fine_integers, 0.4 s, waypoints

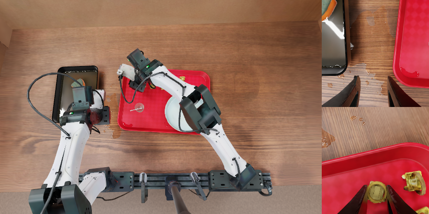R 426 159 24, 16 46 -88, 95 -32 0, 24. L 258 268 111, 33 0 -94, 0 -100 0, 34. Camera 15 30 928, 31 1 -95, -2 -100 -1
42576,15921,2414,-22678,-16229,-5850,2364,25772,26829,11133,30915,-17,5329,3410

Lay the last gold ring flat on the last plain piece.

42575,15822,2316,-22678,-16229,-5850,3512,25770,26828,11139,30916,-17,5326,3474
